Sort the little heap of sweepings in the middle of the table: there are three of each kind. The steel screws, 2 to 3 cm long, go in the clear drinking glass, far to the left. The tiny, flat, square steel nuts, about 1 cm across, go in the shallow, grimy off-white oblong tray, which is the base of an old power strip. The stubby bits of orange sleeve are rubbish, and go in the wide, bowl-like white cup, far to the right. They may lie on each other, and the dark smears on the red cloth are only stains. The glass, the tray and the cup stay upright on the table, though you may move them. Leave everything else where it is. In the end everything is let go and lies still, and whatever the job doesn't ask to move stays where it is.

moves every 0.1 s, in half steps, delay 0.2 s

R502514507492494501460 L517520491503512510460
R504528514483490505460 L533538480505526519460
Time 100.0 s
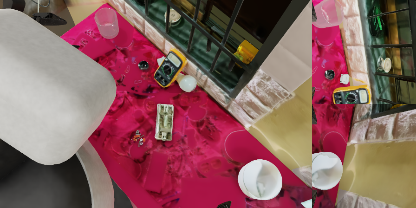C569 R557674250544558569585500447092e456633165 L442675373571557541549502413093e353637276

R507530521482488504460e595502460 L544548471504532521460e446472595
R508526522482486504460e601500465 L544550471504532521460e454474604
R505534517481486505473 L540552468503534522472
R510528520482486504483 L541550471504532521482
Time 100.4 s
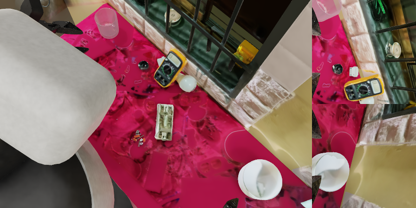C569 R558680252538567565588497452050e468634161 L448682370569564532534510406051e347635289

R505530522481486505493 L542546472505532522492
R510528523482486504500 L544546471505532522500
R510528523482486504500 L545544469507532521500
R508530519482488504500 L540544465505532522500
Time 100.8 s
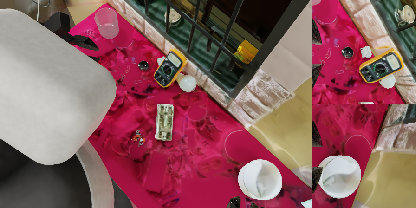C569 R559687255529577557592494461029e489636159 L456692364564574519510517402029e345633311

R505528522482488504500e599492517 L538542461505532522500
R504530521482486504500e601486521 L538538461507532521500
R508530516482486504500 L537536456504532521500
R502534517481488505500 L536534454505532522500e582500606
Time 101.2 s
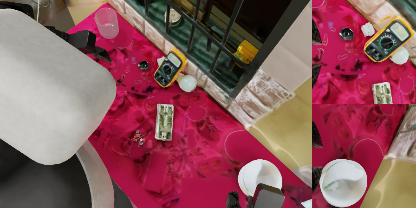C569 R560694258521585548595493470028e508637162 L464700357555583510485521403028e352634335

R501532518481488505500 L534530453507534521500e593508591
R501530521482486504500e583484543 L532528454507534521500
R501530518482486504500e581478543 L529526447505532522500
R500532513479488504500 L530522440505532522500
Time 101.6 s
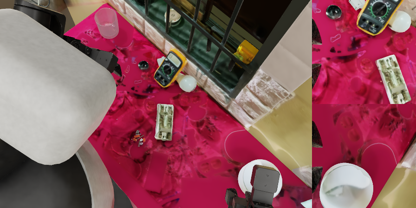C569 R560700260515591538597493479028e522637169 L469707349544590503464521409028e366635353

R494532513479488504500 L528518438507532521500
R492530517481486505500 L525516439507534521500
R491530508481488505500 L522514443508532522500
R488530506479488504500 L526508454512530520500e680430550
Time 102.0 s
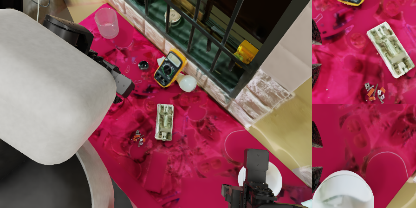C569 R558708264508597524599495490028e538634180 L474712335527596496439514422028e392638364

R495516503489492501500 L519502472510520516500e636440534
R496510502490494500500 L521500470510522516500e630454513
R488514499488492503500 L521504476509522515500
R485516503488492503500 L515508468506520512500
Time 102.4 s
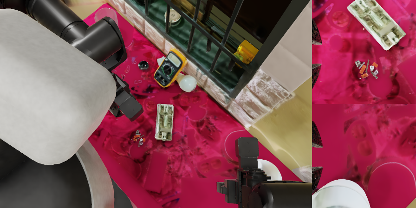C569 R555713264504599514600496497028e547630189 L477715325515599496426509434028e416629372

R493506502493496499500 L508506483505512507500
R494504501494496501500 L506504487503510505500
R494506501493496502500e514488518 L505504484502510507500e548472494
R493506499493496502500 L506504482502508507500e552468492
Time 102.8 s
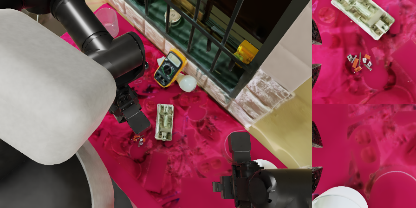C569 R552715265502600507600498501028e550628194 L479716320508600498418506443028e431626370

R496504502 L508504493503506505500
R494504501497498500500 L505504494502506504500
R496504499496498502500e513484513 L505502491502506504500
R497504500497498500500e514482514 L505502491502506504500e535468494
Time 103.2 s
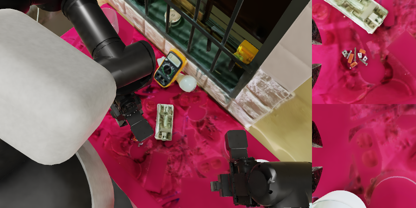C569 R551716265501600504600499504028e552627197 L480716317503600499415502447028e440622369

R502502497496498499500 L503502490502506504500e537460496
R498502496 L504502501503506502500
hold
Re509484507
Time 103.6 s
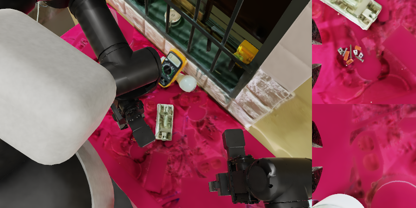C569 R550717264500600501600500505028e554625200 L481717315500600499413500451028e446617367

Re509484507 Le511484499
R507500498 Le511484499
L502500504
hold
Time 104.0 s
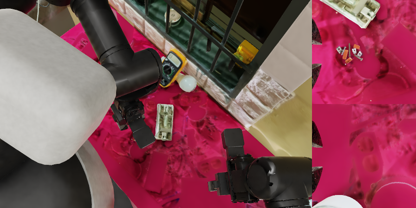C569 R550717264500600500600500506028e555624200 L481717314500600499412500452028e448615367

hold
hold
hold
hold
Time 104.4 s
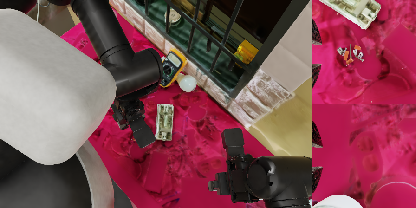C569 R550718265500600501600500506028e555623200 L481717315500600500412500452028e448614367

hold
hold
L504502498500484500500
L507504495500468500500
L509508492500462500500
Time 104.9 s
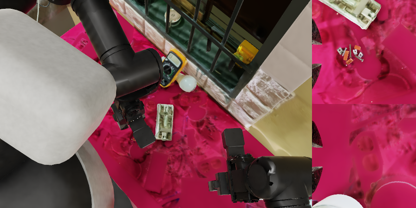C569 R550718264500600500600500506028e555623200 L481717315500600500413500451028e448615367

L509508495500462500500e507494498
L509508495499462502500e509480502
L508508506503464500500
L507510501502464501500
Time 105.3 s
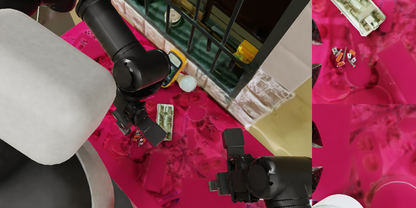C569 R550718264500600501600500506028e555623200 L483718312500600499429499429028e448619366

L502510497499464502500
L504510498500464500500
L501510498500464500500
L502510497500462500500
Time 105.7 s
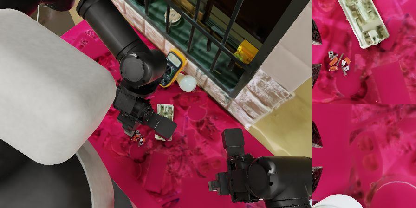C569 R550718264500600501600500506028e555623200 L485719312500600500450500413028e447619366

L502510497499462502500
L501510496499464502500
L502510497500464500500
L502510494499464502500
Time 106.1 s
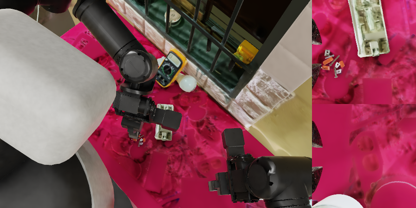C569 R550718264500600501600500506028e555623200 L486720311500600500472500404028e444621367

L502508491499464502500
L502508494500464500500e473530499
L501510493500464500500e471530498
L500510490497462500500
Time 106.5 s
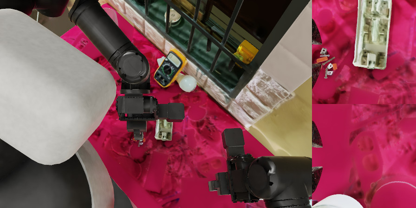C569 R550718264500600501600500506028e555623200 L487722311500600501499501400028e440625367

L502508491497464500500
L499506494497480500500
L499506494497488500500
L502506494500484500500
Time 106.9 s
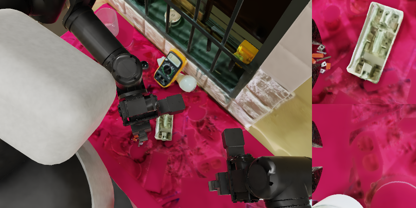C569 R550718264500600501600500506028e555623200 L488724310500600501526501403028e435630367

L502508494500482500500e503500500
L501508493500486500500e504496501
L500504497
L498500496
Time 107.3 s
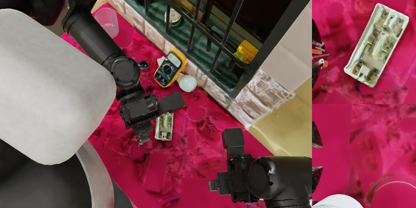C569 R550718264500600501600500506028e555623200 L489726309500600500538500408028e434632366

hold
hold
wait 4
L500506500498500499480
L500510500497500500480
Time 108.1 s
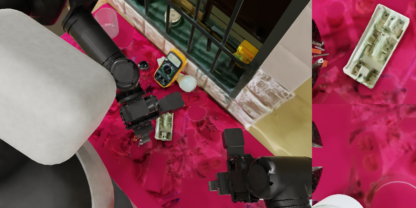C569 R550718264500600501600500506028e555623200 L489726309500600501539501408028e435631366

L500510503499500502486
L502510504
L500512500
L500512500e513492500
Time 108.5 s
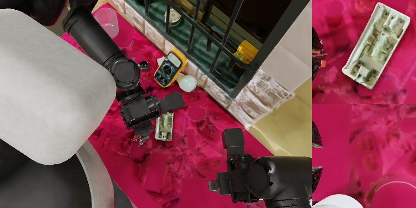C569 R550718264500600501600500506028e555623200 L489727309500600500539500408009e435632366

L500512500e513490500
L503510505
L502510504
L503508502
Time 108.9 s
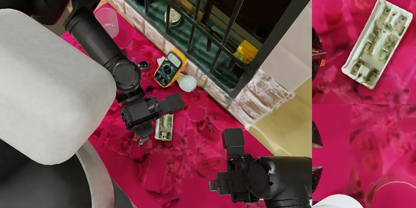C569 R550718264500600501600500506028e555623200 L489730308500600499539499408009e436631366

L503508502
L503506502
L503506502
L502506501
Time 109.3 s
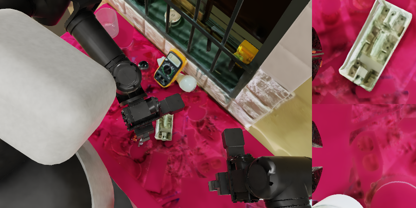C569 R550718264500600501600500506028e555623200 L489731309500600499539500408009e437631365

L502508501
L502508501
L502506501
L502506501e508494499
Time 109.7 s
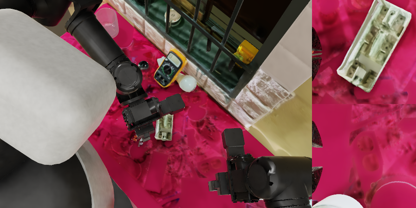C569 R550718264500600501600500506028e555623200 L490732309500600499539500408009e437631365

L503506502e510494500
L503506505
L505506504
L503506502
